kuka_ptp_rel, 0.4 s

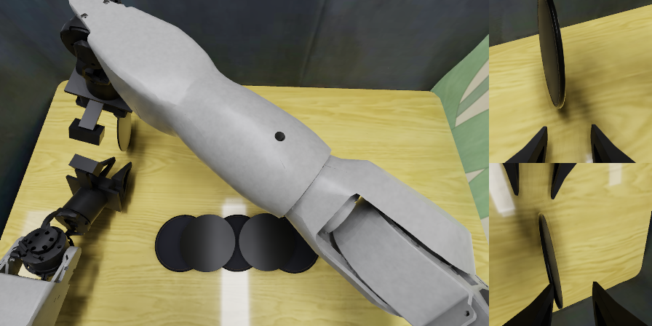R joints -42 -11 59 82 48 29 73, 568 166 129, 7 41 -91, 11 90 41, 33. L joints -22 10 -6 -106 -5 14 7, 492 175 30, 90 -22 -38, -30 -94 -16, 37. Camera 274 -106 547, 40 0 -92, 0 -100 0

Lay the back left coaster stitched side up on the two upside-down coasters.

R: PTP_REL {A1 -0.06, A2 0.02, A3 -0.01, A4 -0.12, A5 -0.01, A6 0.07, A7 -0.04}
R: GRIP(32.3)
L: PTP_REL {A1 -0.07, A2 0.24, A3 -0.16, A4 0.11, A5 0.03, A6 -0.27, A7 -0.30}
L: GRIP(37.8)
